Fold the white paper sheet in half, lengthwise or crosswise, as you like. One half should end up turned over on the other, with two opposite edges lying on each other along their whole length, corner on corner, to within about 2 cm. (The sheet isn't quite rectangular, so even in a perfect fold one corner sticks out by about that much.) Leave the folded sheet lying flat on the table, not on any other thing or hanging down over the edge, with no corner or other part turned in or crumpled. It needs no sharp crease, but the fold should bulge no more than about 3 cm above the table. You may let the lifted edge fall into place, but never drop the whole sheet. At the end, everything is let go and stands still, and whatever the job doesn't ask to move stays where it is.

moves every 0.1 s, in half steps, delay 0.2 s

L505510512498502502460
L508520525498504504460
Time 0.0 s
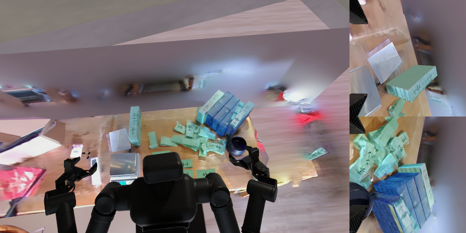C562 R590806358464557574590500543108e573774233 L372809343525559577595500469108e396765220

L517534545495508508460
L521548560493510510460
L530554573491516511460
L530560577489518515465
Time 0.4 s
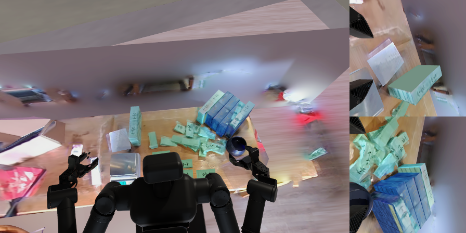C562 R590806358464557574590500543108e573774233 L374816351524563574594505465062e389766227

L530558577489518517478
L530556573487520517490
L529552568486522519500
L525550568486522521500
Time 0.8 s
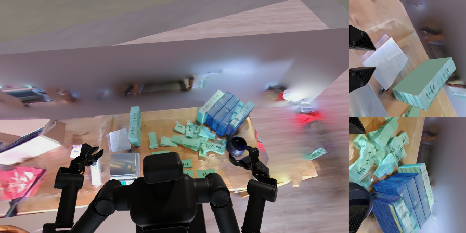C562 R590806358464557574590500543108e573774233 L379828366525572564587512453028e375766244

L523550564484522523500
L521546562484524523500
L519542560484526525500
L516540557484526527500
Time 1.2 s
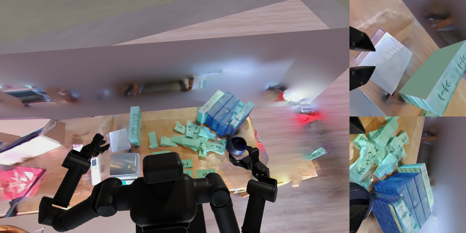C562 R590806358464557574590500543108e573774233 L384839379523583552576518437027e365764266

L518534558484526527500
L520532558484528527500
L522530554482530529500
L518528550482530529500
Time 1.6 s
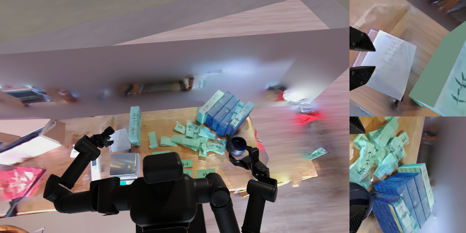C562 R590806358464557574590500543108e573774233 L387848389513592536557523421027e366765287

L517524543484528527500
L511520537484526527500
L508514527486520521500
L504510520491514513500
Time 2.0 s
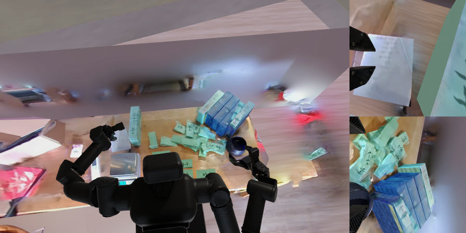C562 R590806358464557574590500543108e573774233 L390853397499598522535521409027e372768303

L501504510495506508500
hold
hold
hold
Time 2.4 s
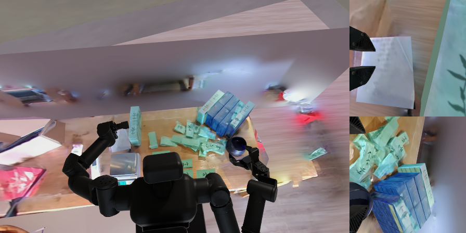C562 R590806358464557574590500543108e573774233 L390855399494598518528519406027e376769310

hold
L497512516
L491524533
L486540555
L482550571
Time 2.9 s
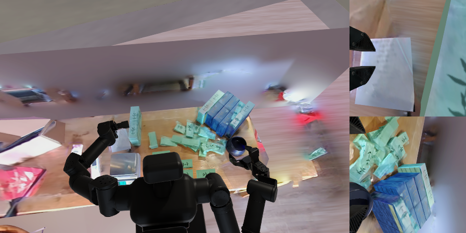C562 R590806358464557574590500543108e573774233 L390857403494598518528519406027e379770314

L483552565
L482550555
L485544535
L491534517
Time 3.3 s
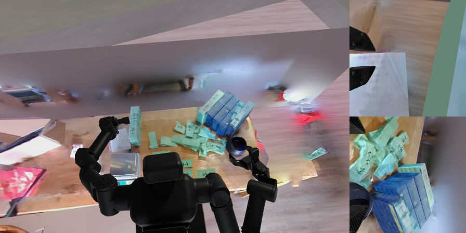C562 R590806358464557574590500543108e573774233 L387868416495598518527519406027e390772324

L494524506
L496518502
L498508502
hold
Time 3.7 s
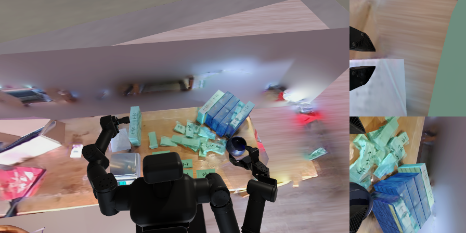C562 R590806358464557574590500543108e573774233 L386874418494598518528519406027e397772329

hold
hold
L500506498500500500473
L500510498500500500473
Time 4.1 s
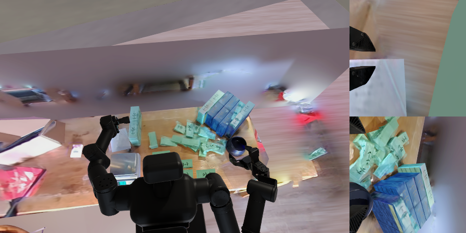C562 R590806358464557574590500543108e573774233 L386874418494598518528519406027e399772330

L500510498500500500481
L502508494498500500492
L502506494500500500492
L500506494500500500492
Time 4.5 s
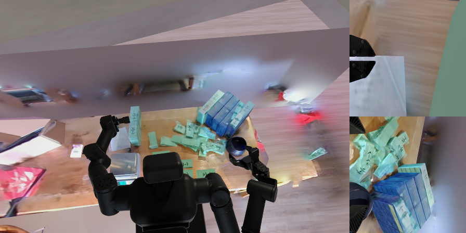C562 R590806358464557574590500543108e573774233 L386874419494598518528519406009e399772330

L500494496
L500480500
L497474510
L497472518
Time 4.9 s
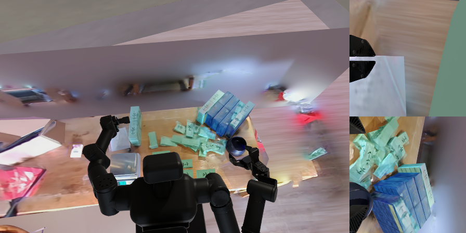C562 R590806358464557574590500543108e573774233 L386873418494598518528519406008e398772330

L494472520
L495474516
L497482510
L500490506
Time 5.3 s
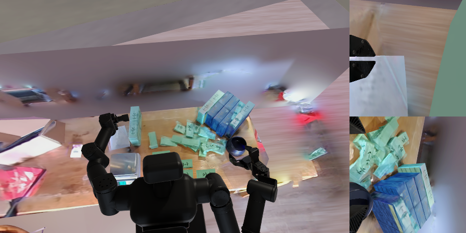C562 R590806358464557574590500543108e573774233 L385868421494598518528519406008e397771331

L500494504
L500496504
L500496504
L500496502
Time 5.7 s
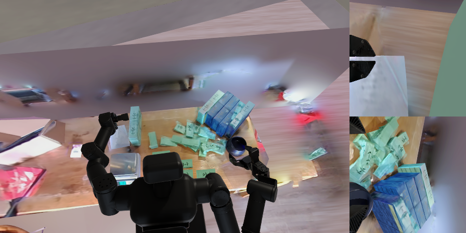C562 R590806358464557574590500543108e573774233 L385867421494598518528519406008e397770331

hold
hold
hold
hold
